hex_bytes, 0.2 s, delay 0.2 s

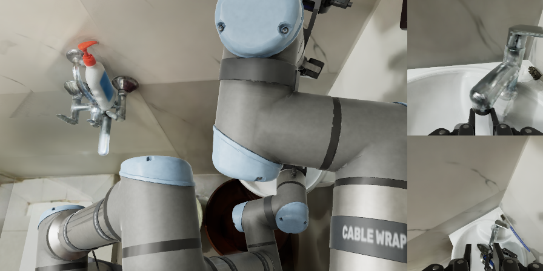R 100 467 328, 25 87 43, 87 0 -50, 28. L 173 886 332, 15 49 86, 99 0 -17, 18. Camera 904, -11 92 37, 99 12 0

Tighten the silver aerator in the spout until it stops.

800800800800800800AD87FD7F98047F6805805FFF
